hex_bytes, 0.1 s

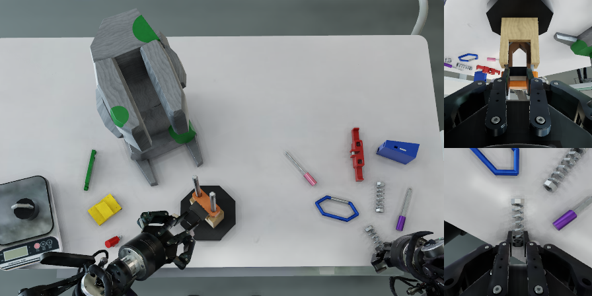R 376 1165 90, -8 98 16, 86 -1 51, 19. L -71 1022 134, 55 65 53, -70 1 71, 26. Camera 1183, 0 96 28, 100 0 0

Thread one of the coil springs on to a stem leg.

800800800800800800FFF7ED802818800800800FFF
